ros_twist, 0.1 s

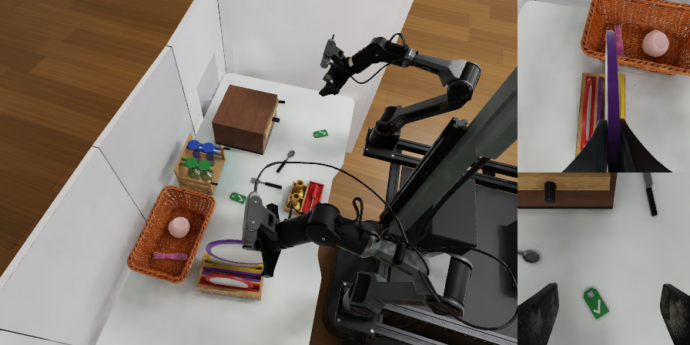R 244 -340 240, 53 1 -85, 0 -100 0, 68. L 308 313 326, 63 12 -77, 20 -98 2, 6. Camera 206 568 1107, 15 -50 -85, -96 -29 0

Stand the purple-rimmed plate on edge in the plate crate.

right_twist: {linear: {x: 0.000, y: 0.000, z: 0.000}, angular: {x: 0.00, y: 0.00, z: 0.00}}
right_gripper: {position: 0.067}
left_twist: {linear: {x: 0.020, y: -0.010, z: -0.132}, angular: {x: -0.03, y: 0.05, z: -0.07}}
left_gripper: {position: 0.000}
